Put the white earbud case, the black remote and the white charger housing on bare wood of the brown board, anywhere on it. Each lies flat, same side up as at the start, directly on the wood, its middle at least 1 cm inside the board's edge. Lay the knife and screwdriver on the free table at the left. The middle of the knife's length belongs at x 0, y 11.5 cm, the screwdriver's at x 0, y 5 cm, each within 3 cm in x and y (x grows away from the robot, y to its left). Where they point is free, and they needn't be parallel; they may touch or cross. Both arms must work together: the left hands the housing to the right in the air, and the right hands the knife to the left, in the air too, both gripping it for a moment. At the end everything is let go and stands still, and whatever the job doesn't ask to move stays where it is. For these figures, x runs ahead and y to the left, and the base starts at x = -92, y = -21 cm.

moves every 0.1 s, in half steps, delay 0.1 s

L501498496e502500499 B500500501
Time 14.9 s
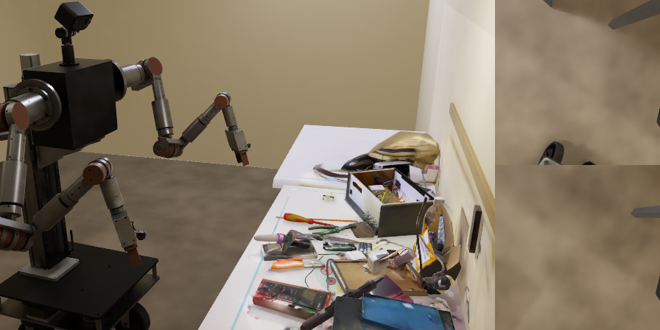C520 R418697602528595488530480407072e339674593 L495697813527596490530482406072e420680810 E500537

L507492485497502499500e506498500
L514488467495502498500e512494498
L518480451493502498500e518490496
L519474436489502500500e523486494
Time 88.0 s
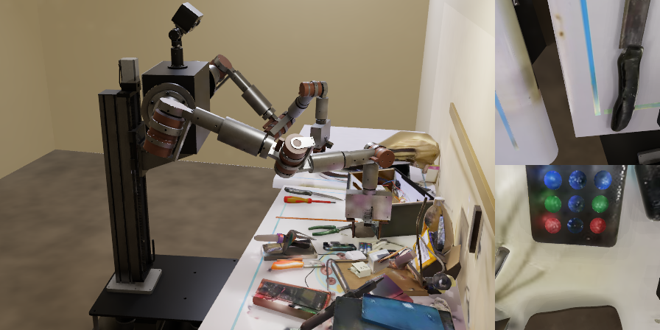C520 R597704653500600496401500516056e528629622 L572679772499600499461499408072e542652826 E500537

R502508498500500500495
R500510498
R498510500
R500510500
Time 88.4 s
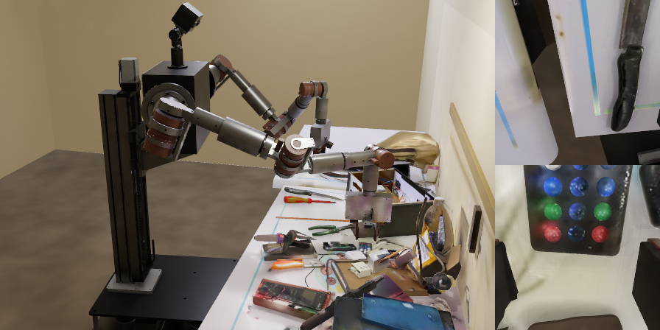C520 R597706653500600496401500516051e528629622 L572679772499600499461499408072e542652826 E500537

R500510500
R498510500
R500512500
R500510500
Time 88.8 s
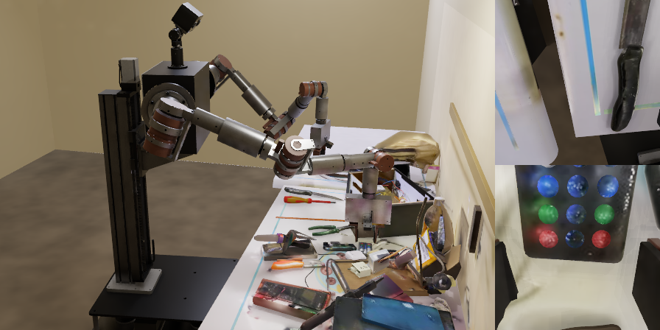C520 R597708653500600496401500516051e528630622 L572679772499600499461499408072e542652826 E500537

R500506496
R501504492
R499504490
R499502490
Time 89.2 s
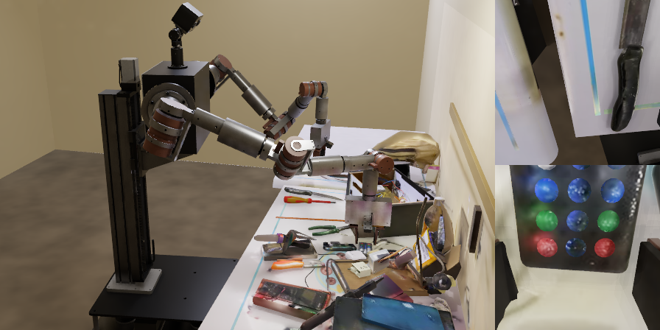C520 R597709652500600496401500516051e528630622 L572679772499600499461499408072e542652826 E500537

R499502494500500502460
R500500498500500500460
R500500498500500500460
R500500500500498500460
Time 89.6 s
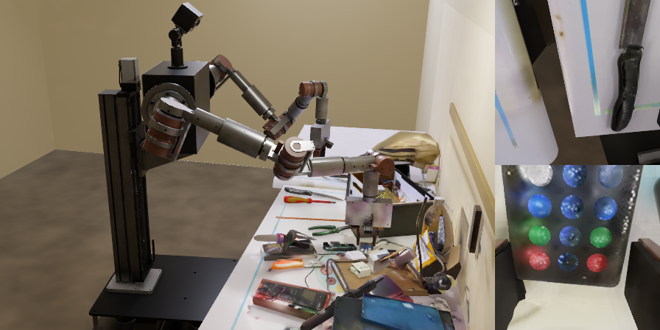C520 R597709651499600496401500516044e527631622 L572679772499600499461499408072e542652826 E500537

R500500500500500500460
R502492502
R502484504
R505478506
R505474506
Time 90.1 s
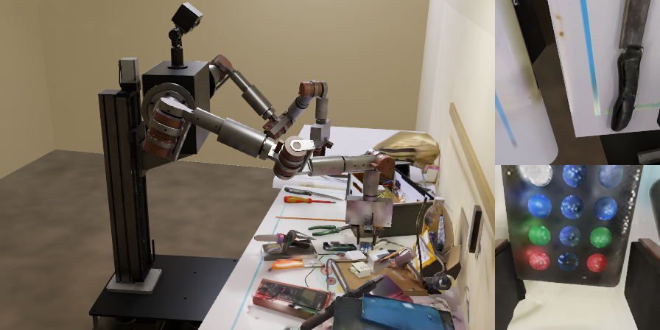C520 R597707651499600496401500516044e528629620 L572679772499600499461499408072e542652826 E500537

R494450483500482500490
R484430462500466500490
R483424450500464498490
R483426450500464498490
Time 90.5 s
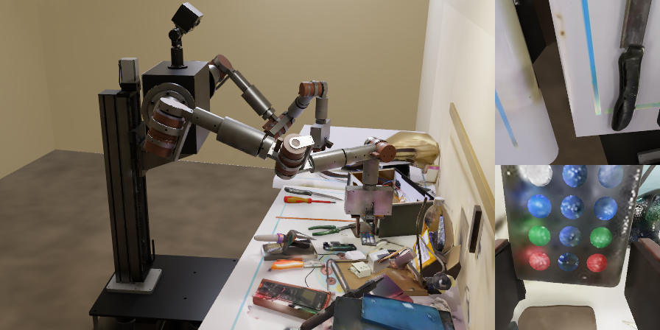C520 R594694646500600496400499495044e527626612 L572679772499600499461499408072e541652826 E500537

R483426450500464498490
R483426452500464500490
R483426452500464500490
R483422452500462498490
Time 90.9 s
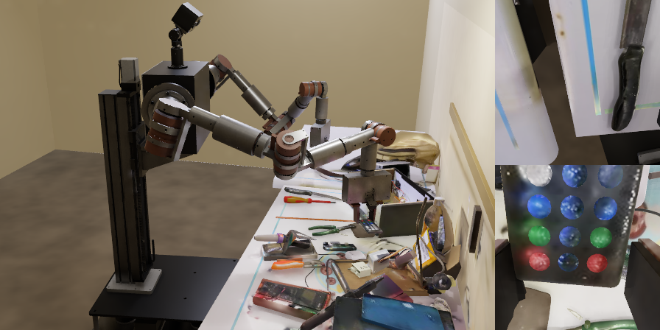C520 R591680637500600496405499470044e525621601 L572679772499600499461499408072e542652826 E500537

R491456471500480498490
R499488490
hold
hold
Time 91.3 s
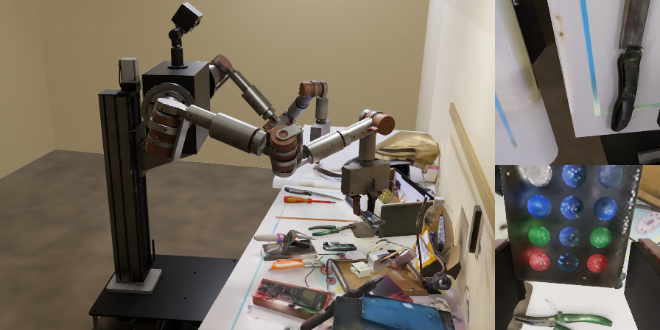C520 R589672631501600496409500459044e524617595 L572679772499600499461499408072e542652826 E500537

hold
R500500500500498500490e500498500
R502500500498490498490e500492496
R504500498498480498490e499486492
R502498496498472496490e496478486
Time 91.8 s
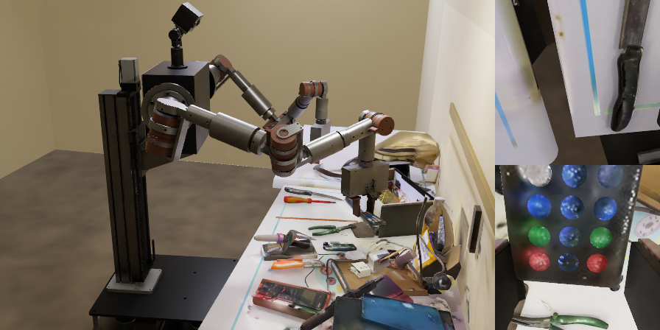C520 R589672632502600496413500451044e523616593 L572679772499600499461499408072e542652826 E500537

R501498492496466496490e494472479
R501500488496460496490e493466477
R496502484496456496490e489462471
R491504477494450499490e486456467
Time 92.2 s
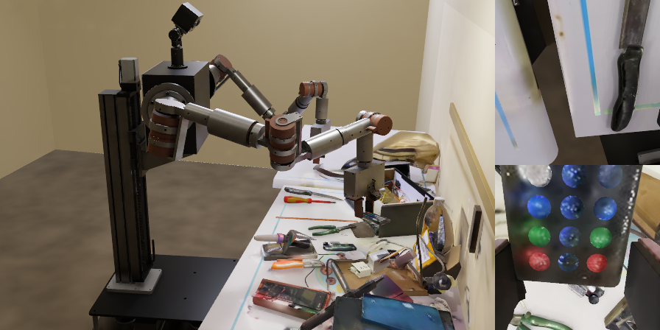C520 R589673630506600495428500430044e522610590 L572679772499600499461499408072e542652826 E500537

R489506469494448501490e484452466
R482510464494448501490e480450464
R477512454494450503490e476448460
R472514447494452505490e472448463
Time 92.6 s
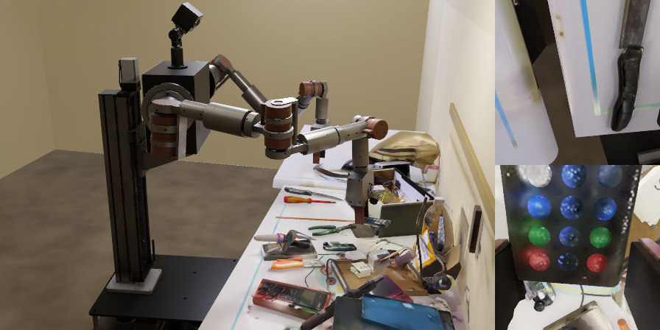C520 R585675624508600494463497407044e518600582 L572679772499600499461499408072e542652826 E500537

R467518441496454504490e470448461
R463518436499456506490e466448462
R460518432499460506490e464452462
R460516430500466504490e462454464
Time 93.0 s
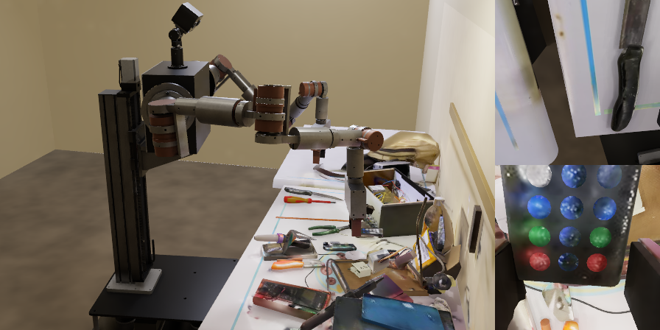C520 R577680610505600495502495400044e510588573 L572679772499600499461499408072e542652826 E500537

R456516426500468504490e460456466
R458512428500472504490e460460468
R458514432502478504490e463464474
R461510438504482502490e463468476
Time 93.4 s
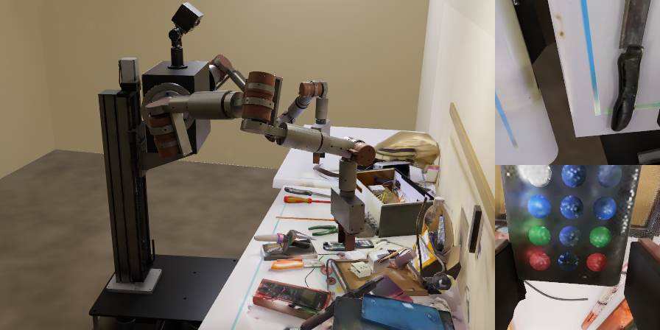C520 R568683595503600498524497403044e502580566 L572679772499600499461499408072e542652826 E500537

R465508441502484500490e465472478
R471508451502488500490e472478483
R476506460502490500490e478484486
R483504470500494500490e485490492
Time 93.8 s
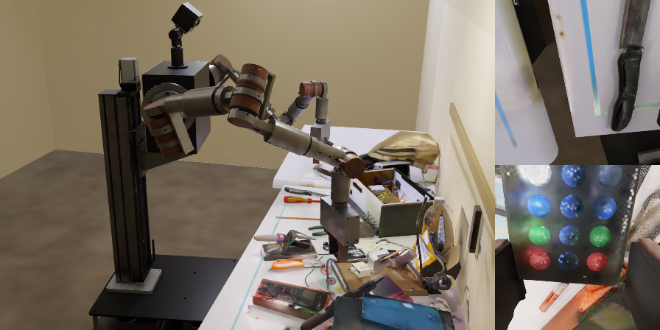C520 R562685586503600500534499406044e497575563 L572679772499600499461499408072e542652826 E500537

R490502483e491494495
R495500494e498498498
hold
hold
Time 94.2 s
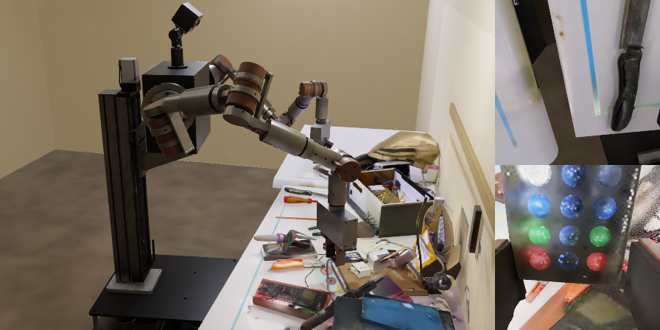C520 R560685583503600500535499406044e495574561 L572679772499600499461499408072e542652826 E500537

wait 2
R506510501
R512520503500504500490
R513526505500506502490
R513526505500506502490
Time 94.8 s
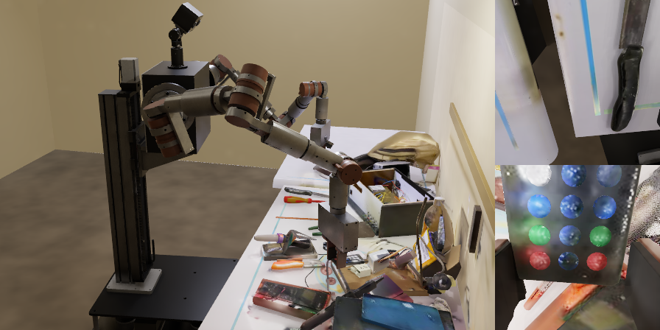C520 R562688583503600500533499406044e497575562 L572679772499600499461499408072e542652826 E500537

R510524503500506500490
R510524503500506500490
R513524505500506500490
R513524505500506500490
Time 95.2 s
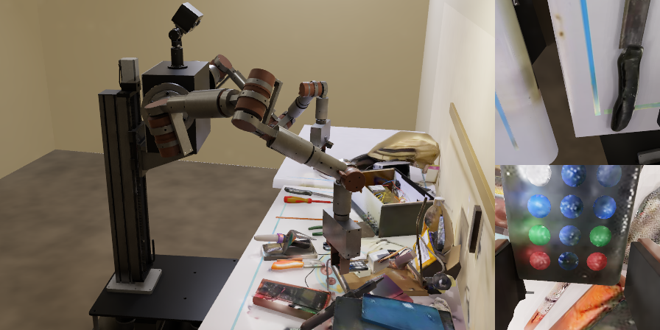C520 R564693583503600500529499404044e500578564 L572679772499600499461499408072e542652826 E500537

R508522503
R504518502
R504518500
R504518500
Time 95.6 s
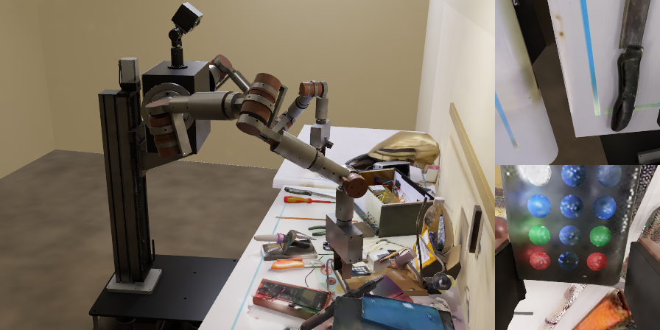C520 R566697584503600500527500404044e503580566 L572679772499600499461499408072e542652826 E500537

R502516502
R500516502
R498516500
R498516500
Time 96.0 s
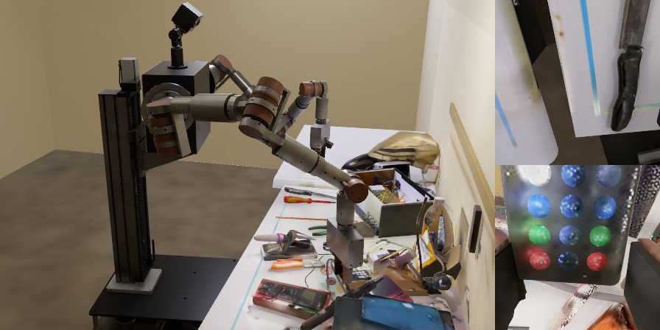C520 R566700584503600500527500404044e504583567 L572679772499600499461499408072e542652826 E500537

R500516500
R500516500
R498516500
R500516500
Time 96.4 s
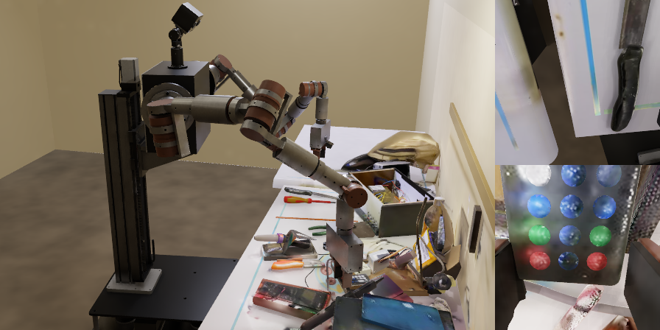C520 R566704584503600500527500404044e505584567 L572679772499600499461499408072e542652826 E500537

R500510500500500500514
R498502500500500500508
R500500500500500500505
hold
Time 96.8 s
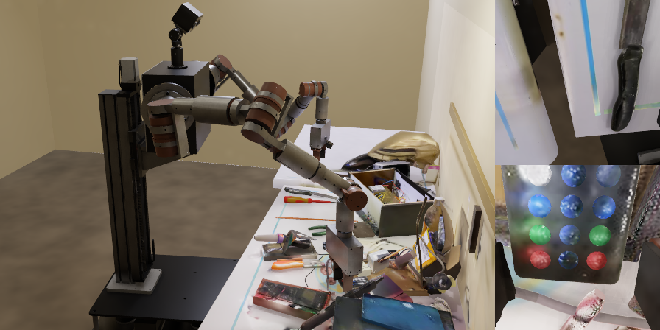C520 R567705584503600500527499404051e505585567 L572679772499600499461499408072e542652826 E500537

hold
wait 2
R500492500
R500484500
R500472500
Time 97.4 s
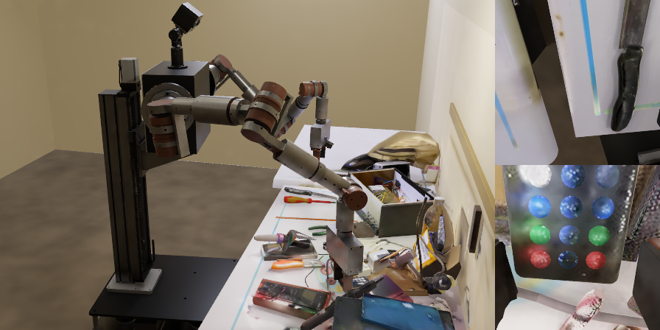C520 R567704584503600500527499404051e505585567 L572679772499600499461499408072e542652826 E500537

R502464502
R510436519500482500521
R518408536500466500521
R525396544500462498505
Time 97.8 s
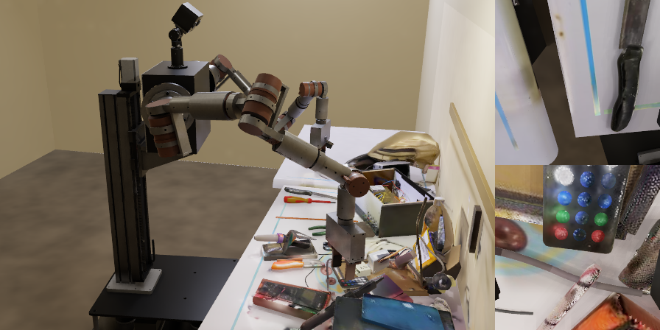C520 R568691587502600501539500408072e503578568 L572679772499600499461499408072e542652826 E500537

R523398544500464498500
R523398544500464500500
R523396544500462500500
R515442525500480498500
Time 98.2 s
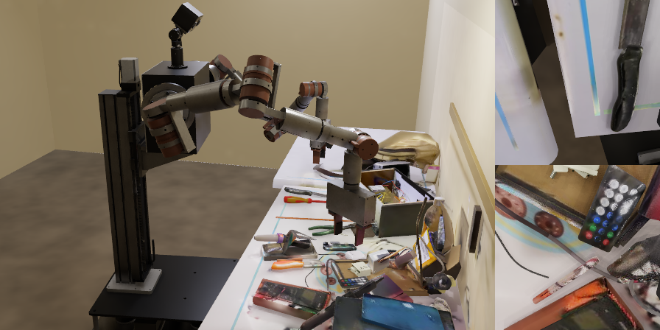C520 R571672595501600501561500421072e503571571 L572679772499600499461499408072e542652826 E500537

R507486507
hold
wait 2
R502504504500496500500e502504502
R507510513498484500500e511514505
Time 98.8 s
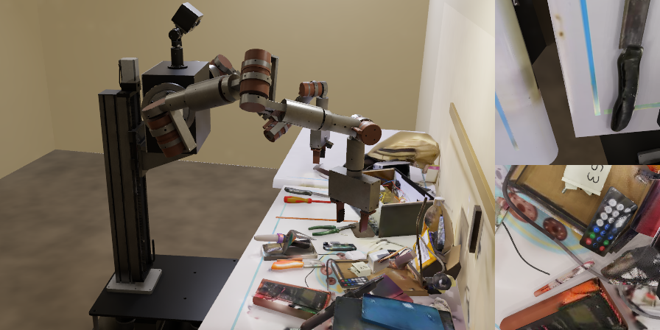C520 R573667598502600501566500425072e504569573 L572679772499600499461499408072e542652826 E500537

R513520527498470500500e521528510
R519528542498460500500e530540515
R522538552496452500500e536552520
R524542558498446502500e539562524
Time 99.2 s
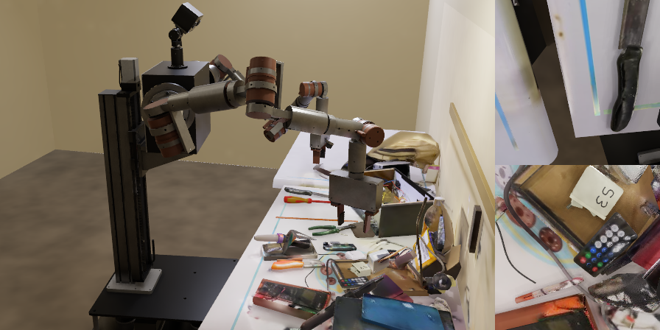C520 R576671605502600499582498443072e508575575 L572679772499600499461499408072e542652826 E500537

R525548560498442502500e539572526
R525552562500442500500e535578526
R521552558500444502500e531580527
R518552550500448502500e527580527
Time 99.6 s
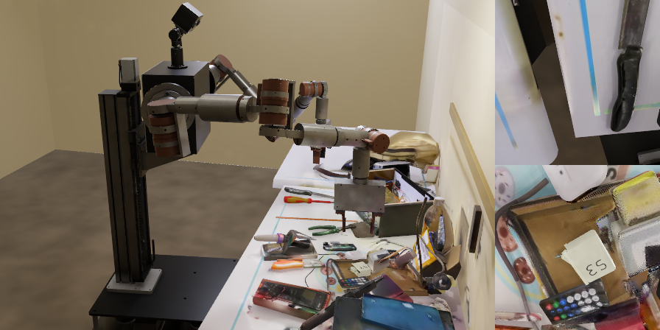C520 R582680617502600498599498485072e516590580 L572679772499600499461499408072e542652826 E500537

R517552546502452502500e521578526
R510552535500458502500e515574525
R507544529500466502500e508566521
R502538520502474504500e506554517
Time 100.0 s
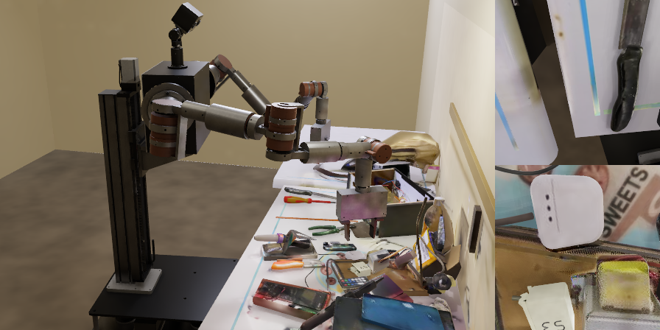C520 R586692626501600499597499524072e520606586 L572679772499600499461499408072e542652826 E500537

R502528516502480502500e501540512
R499520506500490502500e501524506
R500508504e500508502
hold
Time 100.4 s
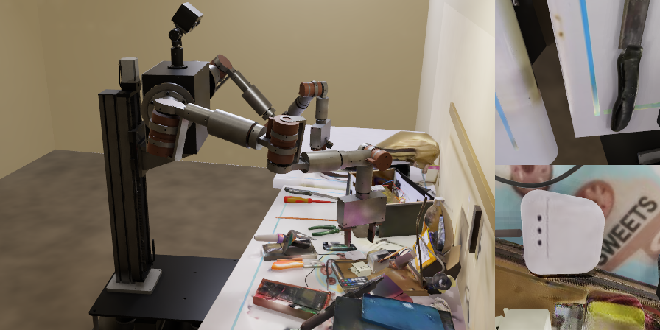C520 R586696628500600499595500533072e521613588 L572679772499600499461499408072e542652826 E500537

hold
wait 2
R496508500
R492518503500502500500
R490522503500504500500
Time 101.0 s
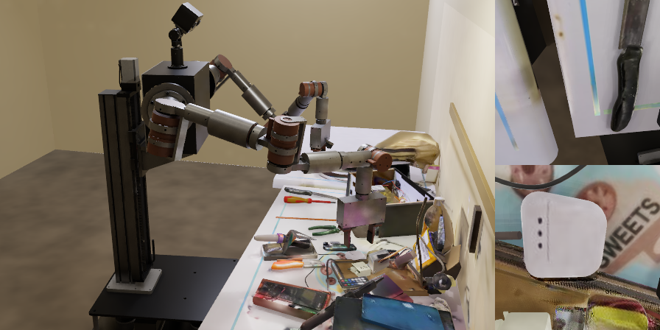C520 R585697628500600500595501532072e521614588 L572679772499600499461499408072e542652826 E500537

R490522503500504500500
R492522503
R492522503500504500500
R494518503
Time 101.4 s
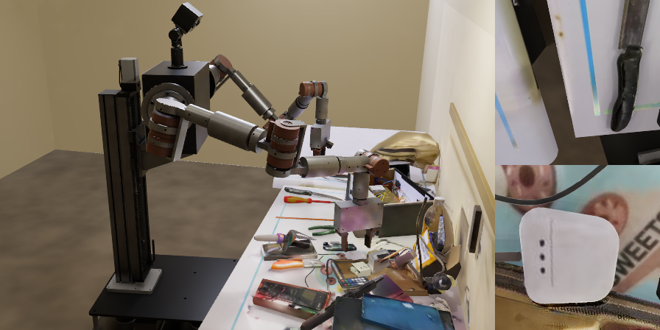C520 R584701629500600500595500530072e520616588 L572679772499600499461499408072e542652826 E500537

R498514500
R500512500
R498512500
R498512500
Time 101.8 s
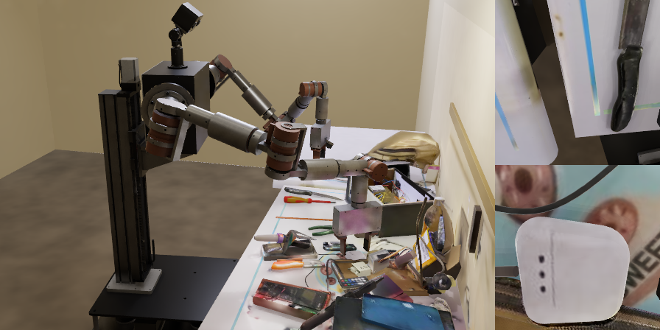C520 R583704629500600500596500529072e520617588 L572679772499600499461499408072e542652826 E500537

R500512500
R500512500
R500514500
R500508500500500500460
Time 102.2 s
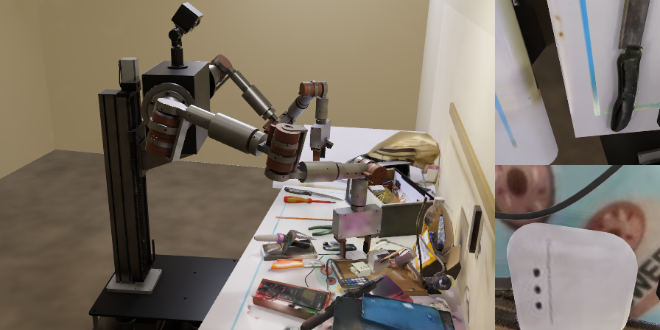C520 R583707629500600500596500529072e520619588 L572679772499600499461499408072e542652826 E500537

R498502500500500500460
R500500500500500500460
R500500498500500500460
R500500500500500500460
